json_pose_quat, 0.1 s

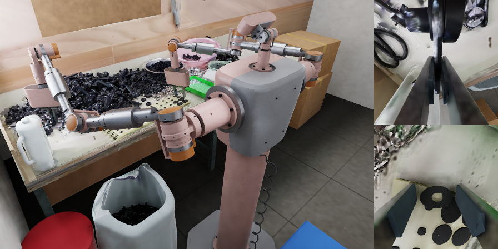R 570 -85 27, -5 -12 -99, -93 -37 9, 46. L 602 587 123, 0 1 -100, -53 -85 -1, 6. Camera -487 752 740, 63 -53 -56, -64 -77 0
{"right": {"position": [0.570, -0.085, 0.027], "rotation": [0.064, 0.827, -0.558, 0.016], "gripper": 0.046}, "left": {"position": [0.602, 0.587, 0.123], "rotation": [0.004, -0.961, 0.277, 0.002], "gripper": 0.006}}

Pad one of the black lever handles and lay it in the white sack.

{"right": {"position": [0.570, -0.085, 0.023], "rotation": [0.064, 0.826, -0.559, 0.014]}, "left": {"position": [0.602, 0.587, 0.120], "rotation": [0.003, -0.961, 0.276, 0.003], "gripper": 0.000}}
